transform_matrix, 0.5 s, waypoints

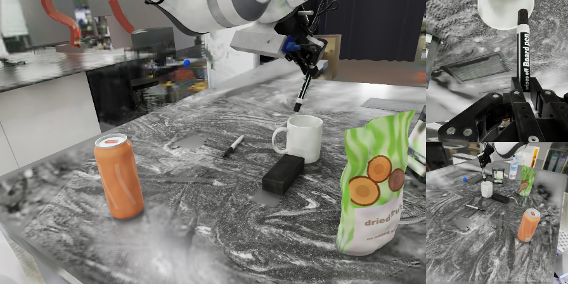R 677 -77 212, 58 -13 -80, 26 96 3, 15. Camera 28 -363 365, 66 62 -43, 65 -75 -8
matrix: -0.767 0.264 0.585 0.677 0.231 0.964 -0.132 -0.077 -0.598 0.034 -0.800 0.212; gripper: 0.015

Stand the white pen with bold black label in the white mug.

matrix: -0.747 0.249 0.617 0.682 0.193 0.968 -0.158 -0.089 -0.637 0.001 -0.771 0.214; gripper: 0.000
